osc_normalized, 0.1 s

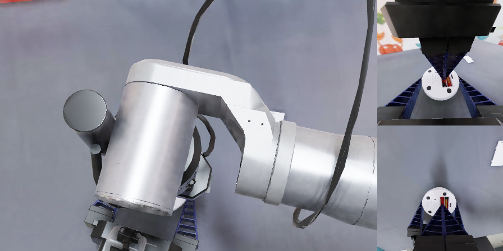R 365 -18 53, 0 1 -100, -47 -88 -1, 3. L 366 -10 40, 80 -55 -24, -56 -83 1, 88. Camera 309 -40 754, 17 -4 -98, -28 -96 -1

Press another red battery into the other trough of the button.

[0.003, 0.002, 0.004, 0.000, 0.000, 0.000, 0.97, 0.000, 0.000, 0.000, 0.000, 0.000, 0.000, -0.45]
